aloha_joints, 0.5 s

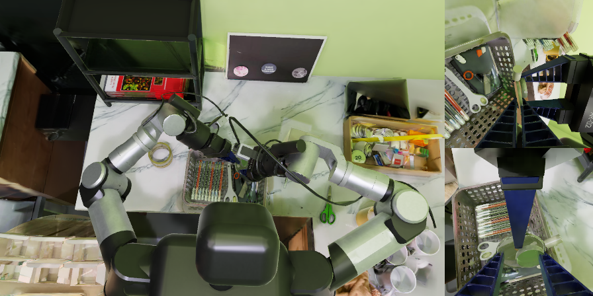R joints -80 -79 62 -126 -100 52 -98, 345 -63 167, 17 59 -79, 96 -28 0, 48. L joints -67 45 -41 -87 114 76 58, 349 -46 179, -22 -76 -61, -17 -58 79, 8. Camera 44 11 1186, 33 -1 -94, 3 -100 2
[-1.176, 0.779, -0.710, -1.517, 1.989, 1.327, 1.012, 0.08, -1.389, -1.381, 1.073, -2.196, -1.741, 0.909, -1.712, 0.46]

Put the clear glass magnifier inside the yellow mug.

[-1.173, 0.782, -0.715, -1.518, 1.979, 1.329, 1.006, 0.00, -1.392, -1.380, 1.072, -2.191, -1.753, 0.913, -1.717, 0.62]
